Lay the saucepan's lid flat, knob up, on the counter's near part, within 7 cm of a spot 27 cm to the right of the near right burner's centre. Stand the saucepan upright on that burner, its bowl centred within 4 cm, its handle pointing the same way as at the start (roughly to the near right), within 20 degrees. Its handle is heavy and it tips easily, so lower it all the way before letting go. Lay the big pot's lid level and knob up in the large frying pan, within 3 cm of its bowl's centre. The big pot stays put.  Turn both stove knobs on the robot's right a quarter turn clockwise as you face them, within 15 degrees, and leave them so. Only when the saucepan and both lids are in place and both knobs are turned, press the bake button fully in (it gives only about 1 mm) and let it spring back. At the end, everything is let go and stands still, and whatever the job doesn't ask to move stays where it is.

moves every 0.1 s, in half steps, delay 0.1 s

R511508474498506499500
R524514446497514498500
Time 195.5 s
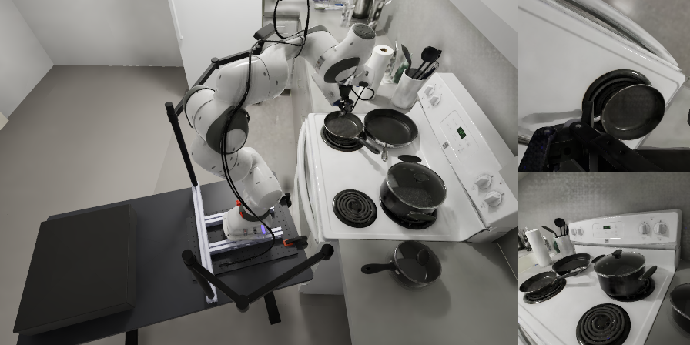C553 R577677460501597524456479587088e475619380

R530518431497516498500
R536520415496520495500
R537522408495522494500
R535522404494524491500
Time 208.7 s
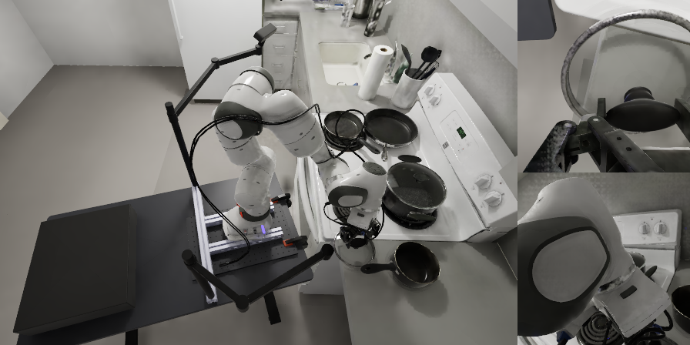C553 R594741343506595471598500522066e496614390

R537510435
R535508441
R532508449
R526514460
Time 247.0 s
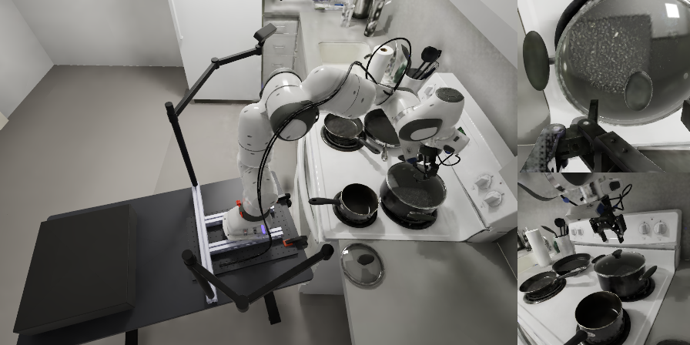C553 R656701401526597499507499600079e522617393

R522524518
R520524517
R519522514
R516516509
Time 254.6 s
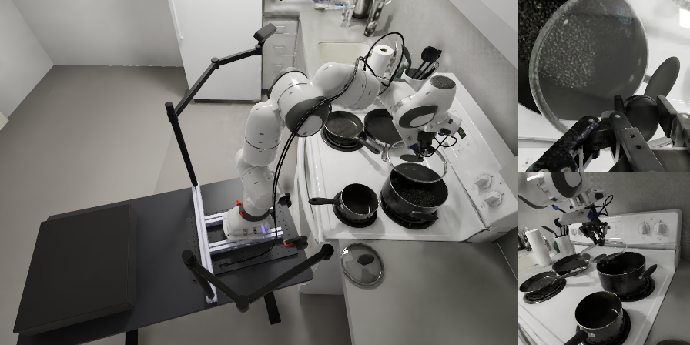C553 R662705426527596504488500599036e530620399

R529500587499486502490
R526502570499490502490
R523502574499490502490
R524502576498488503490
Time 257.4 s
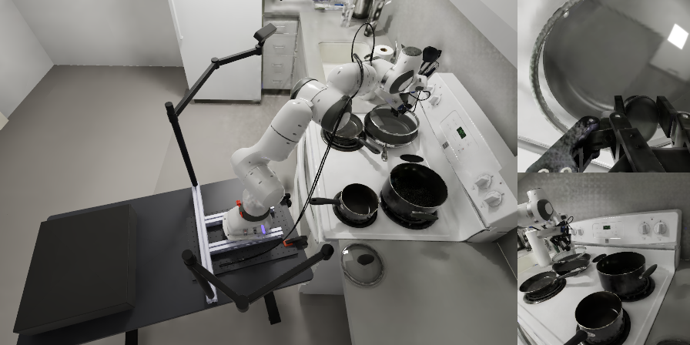C553 R668720502525596512451502587036e554645426

R516578522
R516566516
R513554512
R511536508
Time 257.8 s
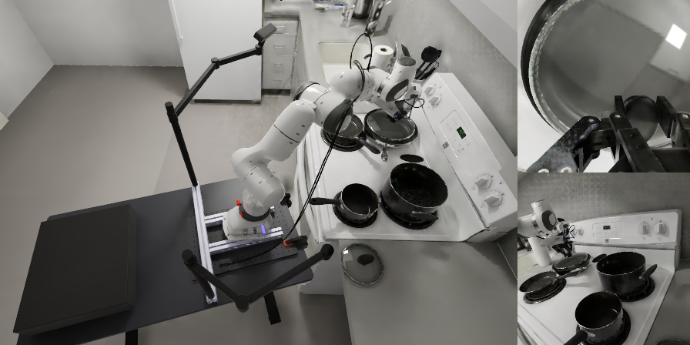C553 R669732505525596512451502587036e556650429

R511530505
R509528504
R509530504
R508532503
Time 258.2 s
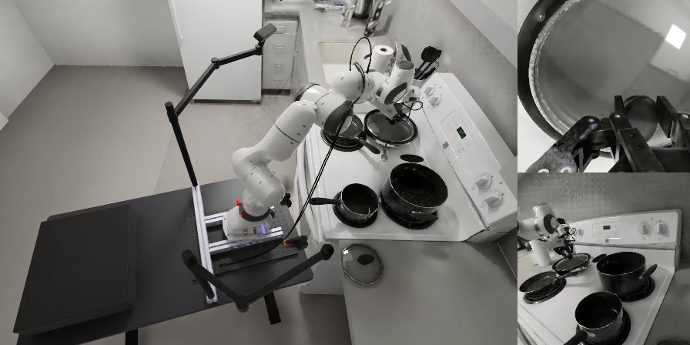C553 R670735505525596512451502587036e557651430

R508534503
R506536502
R506534502
R504528501
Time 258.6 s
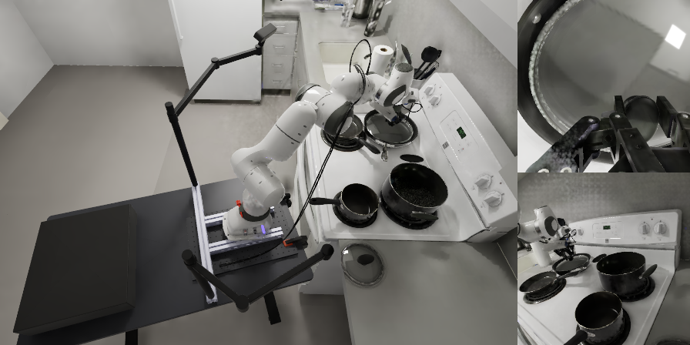C553 R670738506525596512451502587036e558652430

R504522501
R504516501
R504514501
R503514500
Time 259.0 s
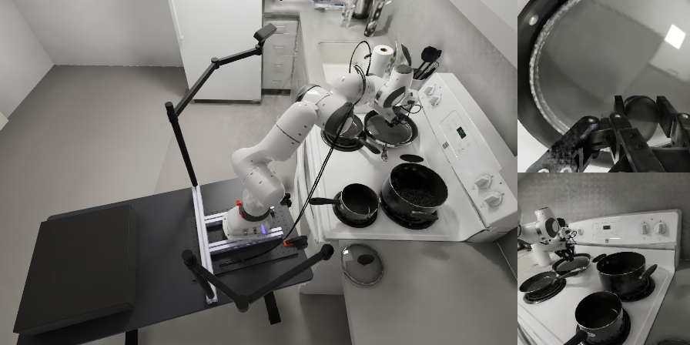C553 R670739506525596512451502587036e558653430

R504514501
R504512501
R504510501
R504504501
R506504499
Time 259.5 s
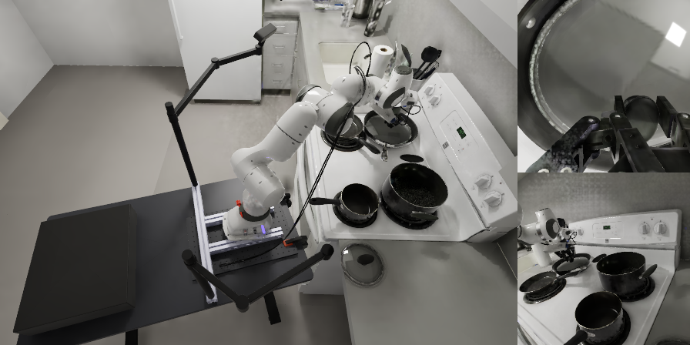C553 R670741506525596513452501588036e558654430

R504504501
R503502500
hold
hold
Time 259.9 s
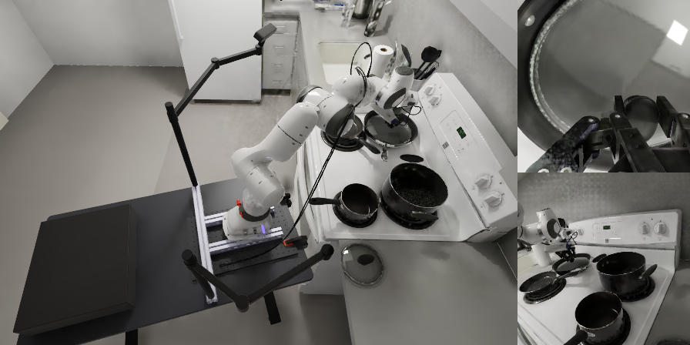C553 R671741506525596513452500588036e559654430

hold
hold
R497502498499498502525
R497502498499498502525
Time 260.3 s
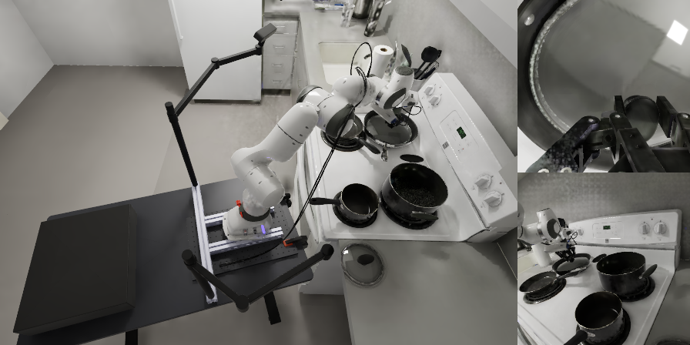C553 R671741506525596513452500588036e559654430

R497502498499498502525
R497502498499498502518
R495506496499498502505
R495508496
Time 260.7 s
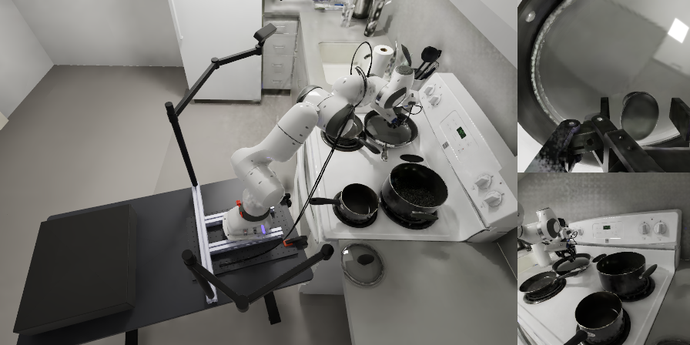C553 R671740506525596513452500588061e559654430

R495506496
R497506498
R497504498
R497504498
